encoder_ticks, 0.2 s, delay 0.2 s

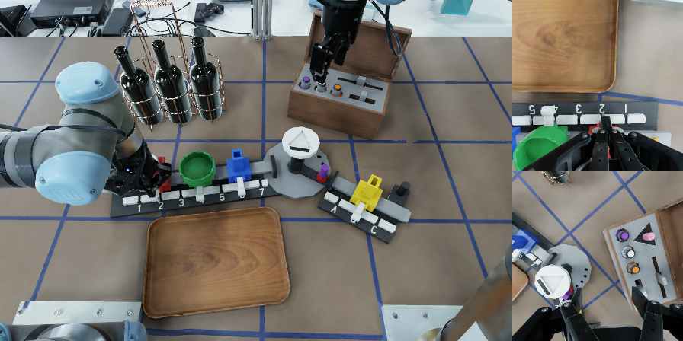R joints 99 -74 88 -105 -91 -42, 570 -148 229, -1 -1 -100, 78 -63 0, 72. L joints -88 -82 -138 -50 90 174, 342 249 86, 0 0 -100, -16 99 0, 1. Camera 4 6 702, 54 1 -84, 1 -100 -1
3180,1202,3050,852,1017,1575,72,1043,1113,473,1482,3067,4023,1

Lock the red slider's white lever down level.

3180,1202,3050,852,1017,1575,72,1039,1101,432,1537,3067,4020,0
